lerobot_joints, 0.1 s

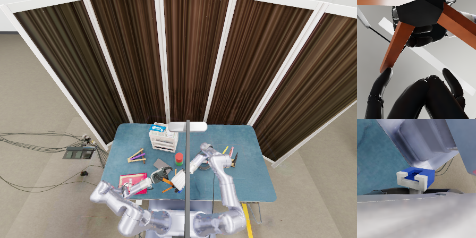R joints 105 -77 -25 -66 49 -96 197, 189 31 254, -22 6 -97, -81 55 22, 17, tips -12 98 109, -31 110 139, -31 74 86, -43 74 67, -58 71 57. L joints -31 -83 3 -83 122 78 237, 252 97 311, -6 -48 88, 78 -57 -26, 75, tips 26 81 134, 44 142 146, 34 77 77, 47 83 63, 62 81 51. Camera -63 18 1289, 62 2 -79, 3 -100 0
{"right_j1.pos": 104.6, "right_j2.pos": -77.0, "right_j3.pos": -24.6, "right_j4.pos": -66.0, "right_j5.pos": 48.8, "right_j6.pos": -96.1, "right_j7.pos": 197.4, "right_grip.pos": 18, "right_thumb_x.pos": -12.3, "right_thumb_y.pos": 98.3, "right_thumb_z.pos": 109.2, "right_index_x.pos": -31.0, "right_index_y.pos": 110.4, "right_index_z.pos": 139.2, "right_middle_x.pos": -31.1, "right_middle_y.pos": 74.1, "right_middle_z.pos": 86.0, "right_ring_x.pos": -42.6, "right_ring_y.pos": 74.4, "right_ring_z.pos": 67.1, "right_little_x.pos": -58.5, "right_little_y.pos": 71.3, "right_little_z.pos": 57.2, "left_j1.pos": -31.0, "left_j2.pos": -83.0, "left_j3.pos": 2.6, "left_j4.pos": -83.1, "left_j5.pos": 122.3, "left_j6.pos": 78.5, "left_j7.pos": 237.3, "left_grip.pos": 80, "left_thumb_x.pos": 26.0, "left_thumb_y.pos": 81.3, "left_thumb_z.pos": 133.6, "left_index_x.pos": 44.0, "left_index_y.pos": 141.5, "left_index_z.pos": 145.5, "left_middle_x.pos": 33.7, "left_middle_y.pos": 76.9, "left_middle_z.pos": 77.0, "left_ring_x.pos": 46.7, "left_ring_y.pos": 83.4, "left_ring_z.pos": 62.7, "left_little_x.pos": 61.5, "left_little_y.pos": 80.9, "left_little_z.pos": 51.3}

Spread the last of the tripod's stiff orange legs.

{"right_j1.pos": 104.6, "right_j2.pos": -77.0, "right_j3.pos": -24.6, "right_j4.pos": -66.0, "right_j5.pos": 48.8, "right_j6.pos": -96.1, "right_j7.pos": 197.4, "right_grip.pos": 0, "right_thumb_x.pos": -12.3, "right_thumb_y.pos": 98.3, "right_thumb_z.pos": 109.4, "right_index_x.pos": -30.9, "right_index_y.pos": 109.8, "right_index_z.pos": 139.0, "right_middle_x.pos": -31.1, "right_middle_y.pos": 74.1, "right_middle_z.pos": 86.0, "right_ring_x.pos": -42.6, "right_ring_y.pos": 74.4, "right_ring_z.pos": 67.1, "right_little_x.pos": -58.5, "right_little_y.pos": 71.3, "right_little_z.pos": 57.2, "left_j1.pos": -30.7, "left_j2.pos": -82.5, "left_j3.pos": 2.7, "left_j4.pos": -83.8, "left_j5.pos": 122.3, "left_j6.pos": 78.3, "left_j7.pos": 237.5, "left_grip.pos": 78, "left_thumb_x.pos": 26.0, "left_thumb_y.pos": 81.2, "left_thumb_z.pos": 133.6, "left_index_x.pos": 44.0, "left_index_y.pos": 141.8, "left_index_z.pos": 145.5, "left_middle_x.pos": 33.7, "left_middle_y.pos": 76.9, "left_middle_z.pos": 77.0, "left_ring_x.pos": 46.7, "left_ring_y.pos": 83.4, "left_ring_z.pos": 62.6, "left_little_x.pos": 61.5, "left_little_y.pos": 80.9, "left_little_z.pos": 51.3}
